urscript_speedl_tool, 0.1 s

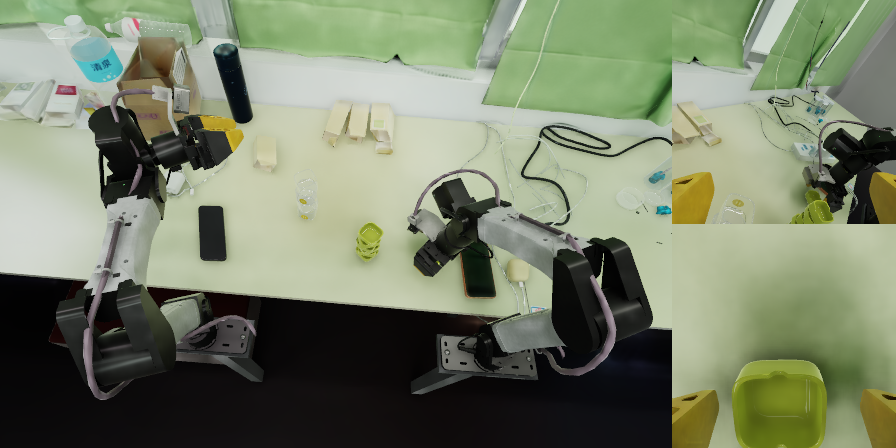R 251 827 367, -12 99 12, 70 0 71, 73. L -176 518 471, 90 0 43, 37 -52 -77, 79. Camera 852, 2 88 48, 100 -2 0

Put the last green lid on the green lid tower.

speedl(in_tool([0.000, 0.000, 0.000, 0.00, 0.00, 0.00]), a=5) # right
rq_move(58) # right
speedl(in_tool([0.000, 0.000, 0.000, 0.00, 0.00, 0.00]), a=5) # left
rq_move(42) # left
